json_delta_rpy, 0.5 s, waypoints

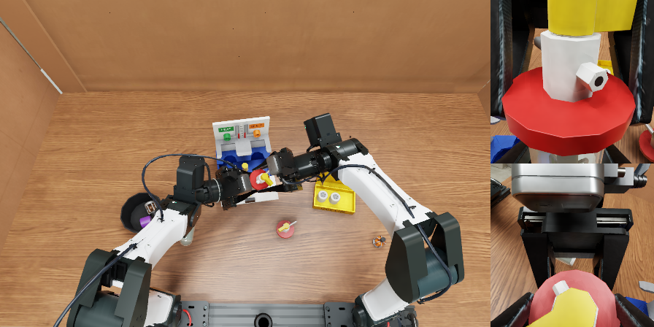R 300 17 226, -13 90 -41, 93 25 27, 52. L 308 33 184, 32 -90 -30, -94 -25 -25, 39. Camera -18 47 923, 46 1 -89, 1 -100 -1

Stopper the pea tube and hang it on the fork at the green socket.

{"right": {"position": {"x": 1.1, "y": 0.0, "z": -2.1}, "rotation": {"roll": -0.1, "pitch": -0.4, "yaw": -0.4}, "grip": 0.80}, "left": {"position": {"x": 0.8, "y": -1.1, "z": 3.1}, "rotation": {"roll": -0.4, "pitch": -0.5, "yaw": -0.8}, "grip": 0.30}}
